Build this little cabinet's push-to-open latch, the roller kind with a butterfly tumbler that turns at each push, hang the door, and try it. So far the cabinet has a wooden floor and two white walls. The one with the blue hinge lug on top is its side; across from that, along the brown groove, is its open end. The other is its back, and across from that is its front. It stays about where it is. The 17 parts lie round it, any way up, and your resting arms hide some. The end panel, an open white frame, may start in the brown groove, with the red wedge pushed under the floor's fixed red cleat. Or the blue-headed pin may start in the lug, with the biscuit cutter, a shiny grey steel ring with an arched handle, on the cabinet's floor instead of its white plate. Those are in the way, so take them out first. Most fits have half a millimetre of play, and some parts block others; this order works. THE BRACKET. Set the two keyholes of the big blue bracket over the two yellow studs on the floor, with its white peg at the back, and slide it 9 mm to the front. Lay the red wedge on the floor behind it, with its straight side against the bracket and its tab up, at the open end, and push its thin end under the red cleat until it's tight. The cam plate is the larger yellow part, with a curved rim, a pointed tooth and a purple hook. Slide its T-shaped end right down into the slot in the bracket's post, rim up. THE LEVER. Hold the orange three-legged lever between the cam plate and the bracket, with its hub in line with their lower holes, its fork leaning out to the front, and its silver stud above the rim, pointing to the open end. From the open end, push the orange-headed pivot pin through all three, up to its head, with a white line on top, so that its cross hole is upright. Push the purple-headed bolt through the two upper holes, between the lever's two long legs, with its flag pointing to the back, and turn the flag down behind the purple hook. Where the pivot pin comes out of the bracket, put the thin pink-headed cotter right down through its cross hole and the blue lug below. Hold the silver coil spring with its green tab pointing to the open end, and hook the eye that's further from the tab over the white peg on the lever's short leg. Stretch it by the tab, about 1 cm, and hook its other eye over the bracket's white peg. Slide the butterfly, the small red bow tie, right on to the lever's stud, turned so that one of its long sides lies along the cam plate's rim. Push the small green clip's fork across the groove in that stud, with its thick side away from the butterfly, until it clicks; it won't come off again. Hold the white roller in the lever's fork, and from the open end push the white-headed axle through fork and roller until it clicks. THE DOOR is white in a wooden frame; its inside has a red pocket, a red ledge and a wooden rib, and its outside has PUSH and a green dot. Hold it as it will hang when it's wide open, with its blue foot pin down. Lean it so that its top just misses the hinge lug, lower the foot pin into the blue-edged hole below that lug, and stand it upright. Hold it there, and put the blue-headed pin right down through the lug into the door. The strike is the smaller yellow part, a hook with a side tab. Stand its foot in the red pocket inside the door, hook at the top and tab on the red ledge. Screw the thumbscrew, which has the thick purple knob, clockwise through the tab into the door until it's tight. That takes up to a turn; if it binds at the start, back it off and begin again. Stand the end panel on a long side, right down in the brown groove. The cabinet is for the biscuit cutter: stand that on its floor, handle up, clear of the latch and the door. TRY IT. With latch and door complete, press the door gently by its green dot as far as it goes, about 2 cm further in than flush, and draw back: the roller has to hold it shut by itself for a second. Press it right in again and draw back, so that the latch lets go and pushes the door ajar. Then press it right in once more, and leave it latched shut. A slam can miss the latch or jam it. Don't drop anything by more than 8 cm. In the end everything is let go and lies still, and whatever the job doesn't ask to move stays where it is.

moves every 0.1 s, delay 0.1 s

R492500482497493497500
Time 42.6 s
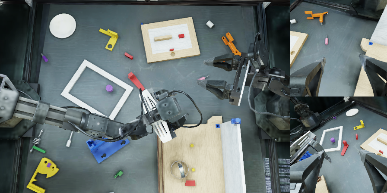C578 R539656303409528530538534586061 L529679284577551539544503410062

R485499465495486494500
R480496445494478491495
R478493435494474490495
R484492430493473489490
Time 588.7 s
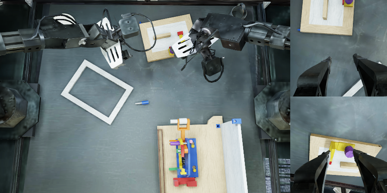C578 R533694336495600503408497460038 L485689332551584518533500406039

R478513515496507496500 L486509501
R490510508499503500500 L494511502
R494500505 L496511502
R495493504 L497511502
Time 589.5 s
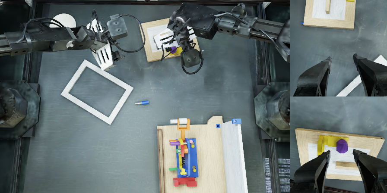C578 R528699339500600499406500465038 L482689332553583519534500406039

R497493503 L498510502
R497493503 L498510502
R496492503 L498510502
R496492503 L498510502
R496492503 L498510502
R496492503 L498509502
R496492503 L499507501
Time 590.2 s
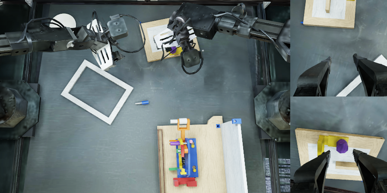C578 R528699339500600499406500465038 L482690332552583519534500406039

R497493503 L499504501
R496492503 L500502501
R496492503 L500502501
R497493503
R496492503
R497493503
R496492503
R497492503
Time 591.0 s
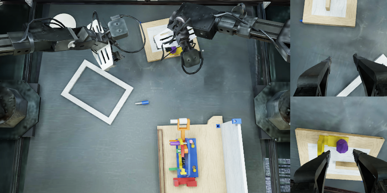C578 R528699339500600499406500465038 L482692332551584519534500406039

R497493503
R497492504
R496492503
R496496503
R496500503
R497501503
R498503502
R499503501
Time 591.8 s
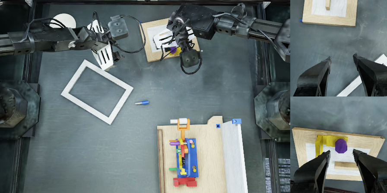C578 R527701340499600500406499466038 L481692332551584519534500406039

R500503500
R501504500
R501503500
hold
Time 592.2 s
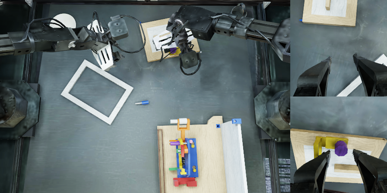C578 R527704340499600500406499466038 L481692332551584519534500406039

R500498500
R500496500
R500496500
R500496500
R500496500
R500496500
R500496500
R500496500
R500496500
R500496500
R500496500
R500496501
R500496501
R500497501
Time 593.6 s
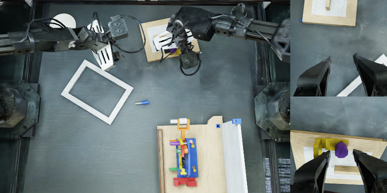C578 R527704340499600500406499466038 L481692332551584519534500406039

R500497501
R500497501
R500498501
R500498501
R500498501
R500498501
R499497501
R499497501
R499497501
R500498501
R499499501
R500501501
R499500501500499500461
R500501501500499500461
R500500501500500500476
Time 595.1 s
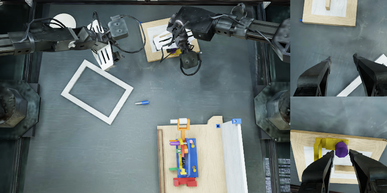C578 R528703340499600500406499466022 L481692332551584519534500406039

R500500501500500500479
R500501501500500500479
R500500501500500500479
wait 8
R500500500500506500490
R500502501500513500490
R500502501500522500490
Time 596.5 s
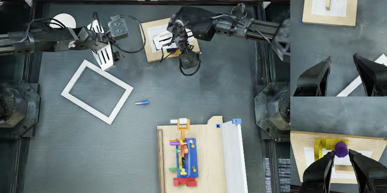C578 R528703340499600500405499470022 L481692332551584519534500406040

R500505501500528500490
R500506501500530500490
R500506500500530500490
R501506500500530500490
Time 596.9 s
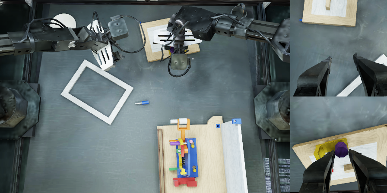C578 R528704340498600500400498505022 L481692332551584519534500406040

R501505500500530500490
R500505500499530499490
R501505500499530499490
R501504500500530499490
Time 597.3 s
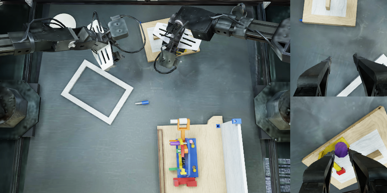C578 R529704340499600501412499548022 L481692332551584519534500406040

R501504500500530500490
R501504500500530500490
R501505499499530499490
R500504500499531500490
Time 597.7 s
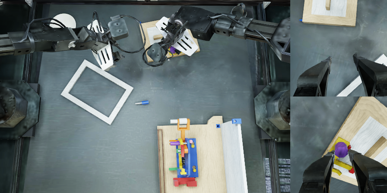C578 R529704339499600501438499578022 L481692332551584519534500406040

R500505500499531500490
R500504499500531500490
R500505499500530500490
R500505499499530500490
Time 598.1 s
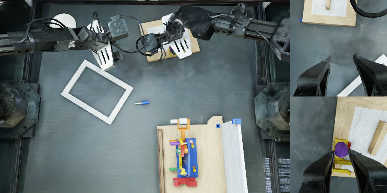C578 R529704339499600501469499595022 L481692332551584519534500406040

R500505499499530500490
R500505499499531499490
R500505499499531499490
R499505499500530500490
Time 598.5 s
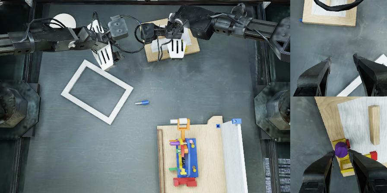C578 R529704338500600501508499600022 L481692332551584519534500406040

R500505499499530499490
R500505499499530499490
R499505499500530500490
R499506498500531500490
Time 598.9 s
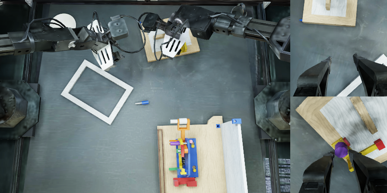C578 R529704338500600500546500589022 L481692332551584519534500406040

R500505499500531500490
R499504499500526500490
R500505499499521500490
R500505499500512500490
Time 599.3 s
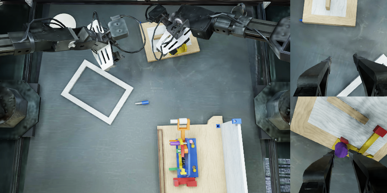C578 R528705338500600500575500566022 L481692332551584519534500406040

R500505500500505500490
R500505499
R500505499
R500500500
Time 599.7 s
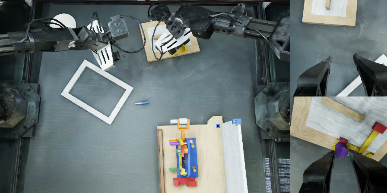C578 R528705338500600500579500561022 L482692332551584519534500406040

R500500500
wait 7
R500502500
R500502500
hold
hold
R499508499500505500490
R500509499500511500490
R499507499500515500490
R499506499499517500490
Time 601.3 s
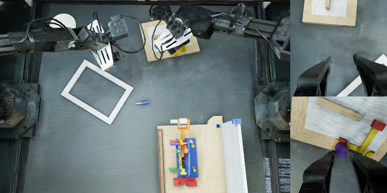C578 R528705338500600500586500551022 L482692332551584519534500406040

R499505499499518500490
R500505499499518500490
R500504500500518500490
R500504499500517500490
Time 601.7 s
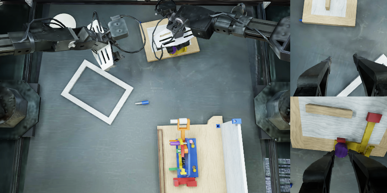C578 R528705338500600500595500532022 L482692332551584519534500406040

R500504499499515500490
R499502499499515500490
R500502500500514500490
R501503499500514500490
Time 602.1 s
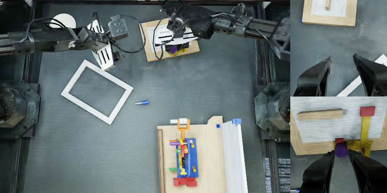C578 R528705338500600499599500511022 L482692332551584519534500406040

R500500500500500500490
R500500500500500500490
hold
hold
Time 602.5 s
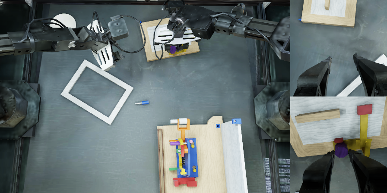C578 R528705338500600500600500507022 L482692332551584519534500406040

hold
hold
R501500500500500500514
hold
R501499500500500500509
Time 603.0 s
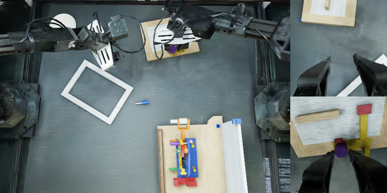C578 R528705338500600500600500507028 L482692332551584519534500406040

hold
hold
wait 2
R500492499
R501485500
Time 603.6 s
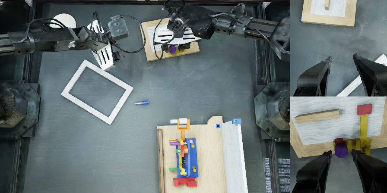C578 R528705338500600500600500507034 L482692332551584519534500406040

R499473500
R497461502
R495467503502500503500
R494478504502500503500
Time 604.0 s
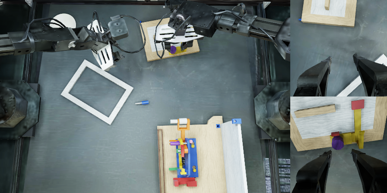C578 R529699337502600498600498507034 L482692332551584519534500406040

R494487503
R495489504502500503500
R494490503502500503500
R494491503
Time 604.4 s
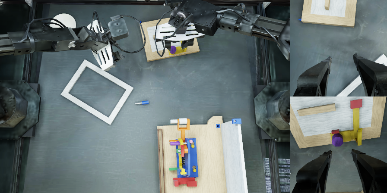C578 R529697337502600498600498507034 L482692332551584519534500406040

R495491503
R495491503
R495491503
R495491503
R495491503
R496492503
R497495502
R498497502
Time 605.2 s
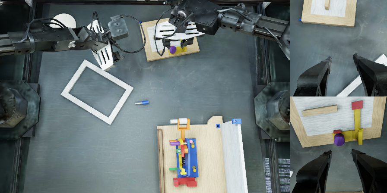C578 R528695338500600499600500506034 L482692332551584519534500406040

R498498501
hold
R499498500
R499498501
R499498500
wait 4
R495498488498511501500
R490497477496522503500
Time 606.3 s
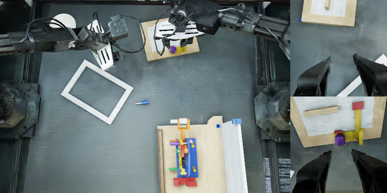C578 R528695337499600499600501501034 L482692332551584519534500406040

R484497463495531504500
R482500452494536504500
R482501449493538504500
R483501449492538505500
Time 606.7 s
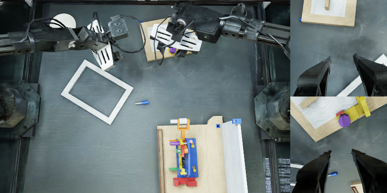C578 R521692327493600496592505461034 L482692332551584519534500406040

R484501450492539505500
R484502450492539504500
R484503449493539504495
R485503450493538504495
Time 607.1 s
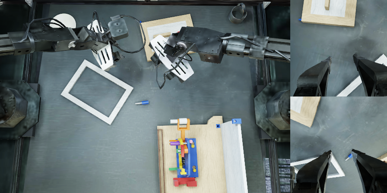C578 R514691311482598494558506419033 L482692332551584519534500406040

R486507451493536504500 L517496504499503502500
R486510453493535503500 L534494508497505504500
R490525469496521501500 L551491510497508507500
R493537482498507499500 L561491510497510509500
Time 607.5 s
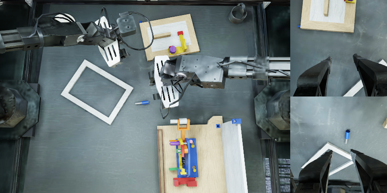C578 R507690296473596496514500401029 L488691334548586515532499405040

R500536494500501497500 L566492509497511511500
R505525498500500496500 L567493507497512513500
R507516498499499496500 L563497505498512515500
R507514497499499496500 L558500502499512516500
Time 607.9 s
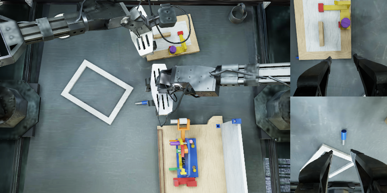C578 R504696294471596497510500401029 L513690339534594504518498402040

R507513497500499496500 L542511499499509512500
R506513497500499496500 L528518497500506507500
R507514498500499496500 L515510498501503503500
R507513498499499497500 L507500500
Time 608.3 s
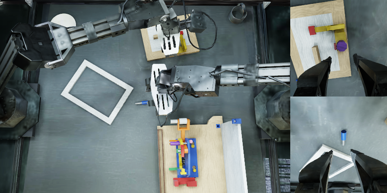C578 R505696294471596497510500401029 L525697339521598501510498401040

R507513498499499497500 L504492500
R507513497500499497500 L503491499
R507513497500499496500 L503491499
R507513497500499496500 L503492499
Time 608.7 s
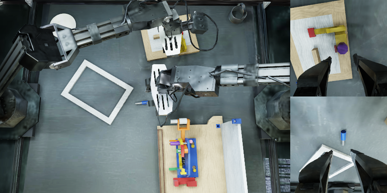C578 R504696294471596497511500401029 L525697339521598501510499401040

R507513497500499496500 L503491499
R507512497499499496500 L503491498
R507512498499500496500 L503491499
R506512497499500497500 L503492498
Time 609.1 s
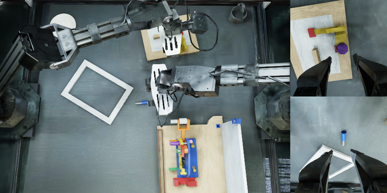C578 R505696294472596497511500401029 L525697339521598501510499401040

R506512497500499497500 L503492499
R506512498500499497500 L503492498
R507512497500499496500 L503491499
R507513497499499496500 L503491499
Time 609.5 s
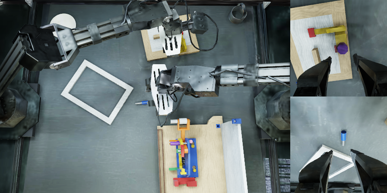C578 R505696294471596497510500401029 L525697339521598501510499401040

R507512497499499496500 L503492498
R506512497499500497500 L503492499
R506512498500500497500 L503492499
R506512498500499497500 L503492499
R507513497500499496500 L503492499
R507511498499499496500 L502492498
R507513497499499496500 L502493499
R506512497500499497500 L502493499
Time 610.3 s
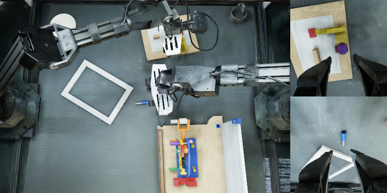C578 R505696294471596497510500401029 L525697339521598501510499401040

R506512498500499497500 L502494500
R507513498500499496500 L501494499
R507513497500499496500 L501494500
R507512497500499497500 L501495499
R507512498499499497500 L501495499
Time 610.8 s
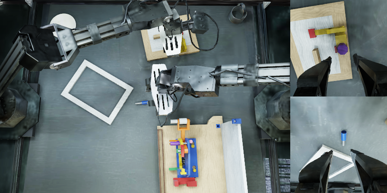C578 R505696294471596497510500401029 L525697339521598501510499401040

R506512497499499496500 L501495499
R506517496499499496500 L503499499500500499496
R505521495499499496500 L504504499
R504522494500498497500 L504508499
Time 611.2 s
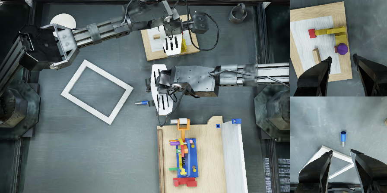C578 R505697294472596497510500401029 L526697339522598502510499401038

R504520493500498496500 L504509498
R505520493500498496500 L503509498
R505520493499498496500 L502508499
R504519494499498497500 L503509499
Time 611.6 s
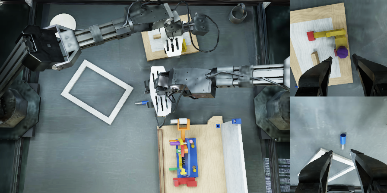C578 R504700293472596497511500401029 L527699339522598502510500400037

R505519495500499497500 L502509499
R505517496500499497500 L502507498
R507515495500498496500 L502503498
R508514494499498496500
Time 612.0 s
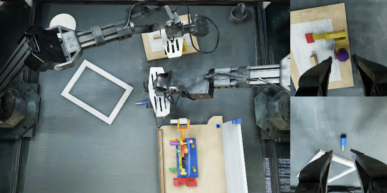C578 R503702293471596497511500401029 L527701339522598502510499400037

R507514494499498496500
R507513495500498496500
R507513496500499496500
R507512495500499496500
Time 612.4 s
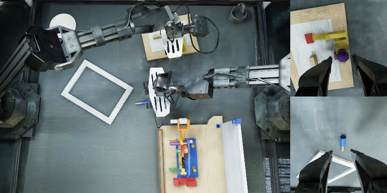C578 R503702293472596497511500401029 L527702339522598502510499400037

R507512495500499496500
R506512495500498497500
R506511495499498497500
R507512496499499497500
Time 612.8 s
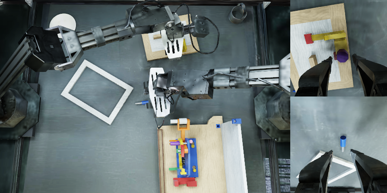C578 R503702293472596497511500401029 L527702339522598502510499400037

R507512496500499497500
R506512497500499497500
R507512496500498496500
R507512496500499496500
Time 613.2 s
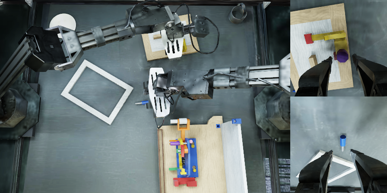C578 R503702293471596497511500401029 L527702339522598502510499400037

R507512495500499496500
R506511496499499497500
R506512495499499497500
R507512496499499497500
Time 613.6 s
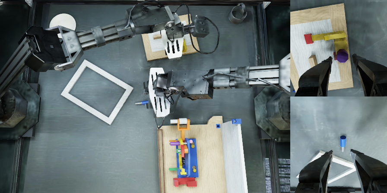C578 R503702293472596497510500401029 L527702339522598502510499400037

R507512496500498496500
R507512496500498496500
R507512496500498497500
R506512496500498497500
R507512496500498496500
R507511496500499497500
R507512496500498497500
R507515495500498496500 L500501500
R508518495500498496500 L500504501
R508521494500498495500 L500506500
R508523493500498495500 L500508500
